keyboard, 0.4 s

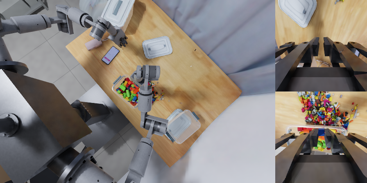R 10 921 169, 0 100 1, 77 1 -63, 16. L -90 934 489, 23 96 16, -58 27 -77, 12. Camera 1100, 1 99 13, 100 -1 0

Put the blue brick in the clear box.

R> a95 f9 s39 e3 x16 L> d76 f58 w5 i4 e22 l2
